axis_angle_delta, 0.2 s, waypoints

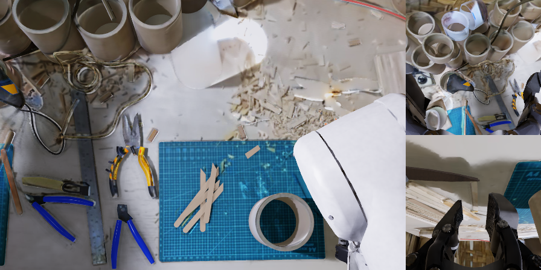R 183 -248 36, 32 0 -95, 3 100 1, 30. L 457 335 372, 78 -24 -57, -28 -96 2, 120. Camera 218 20 952, 17 -1 -98, -3 -100 0

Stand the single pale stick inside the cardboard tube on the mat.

right position: -0.3 0.0 -0.4; rotation: -0.17 -0.32 0.93 3.1; gripper: 2.7
